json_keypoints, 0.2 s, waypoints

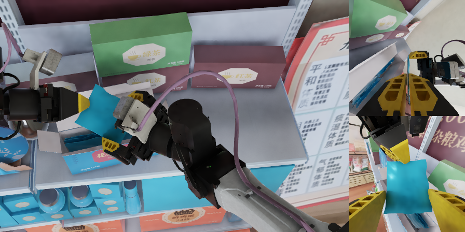R 390 29 205, 59 76 -26, 81 -53 25, 82. L 417 91 242, 16 -91 -39, -50 -41 76, 4. Camera 15 -4 856, 50 -11 -86, -14 -99 4
{"right": {"points": [319.7, -63.0, 236.7, 349.3, 56.0, 192.4, 431.4, 1.6, 218.0]}, "left": {"points": [398.5, 200.4, 288.0, 411.4, 86.4, 250.8, 423.3, 96.1, 232.8]}}

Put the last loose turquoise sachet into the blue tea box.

{"right": {"points": [319.7, -63.0, 236.7, 344.2, 59.4, 190.8, 436.5, -1.8, 219.6]}, "left": {"points": [398.2, 200.4, 287.8, 412.0, 87.2, 249.2, 422.0, 95.4, 234.0]}}
